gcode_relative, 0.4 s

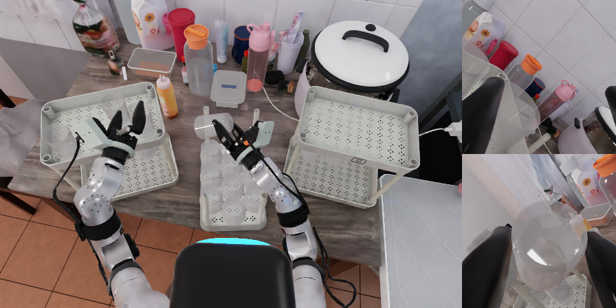R 431 14 315, 79 60 12, 52 -56 -64, 49. L 417 226 377, 99 -10 7, -12 -77 63, 73. Camera -4 6 907, 51 -1 -86, 1 -100 2

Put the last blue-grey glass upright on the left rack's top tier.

T1 G91 G1 X-19.2 Y-5.8 Z33.4 A16.6 B0.2 C2.7 S35.8
T2 G91 G1 X-25.7 Y-54.6 Z-7.6 A-13.0 B-10.2 C-15.5 S74.1
